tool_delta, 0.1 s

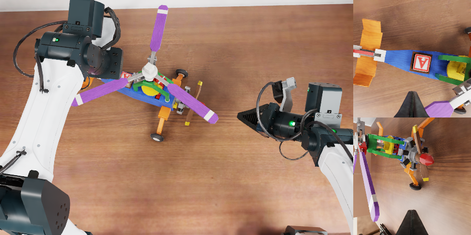R 153 731 282, -77 49 40, 54 84 1, 0. L -166 680 392, 5 91 42, 99 1 -14, 0. Camera 904, -1 93 36, 100 1 0

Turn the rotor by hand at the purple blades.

R500500500500500500500 L497500507499500500500
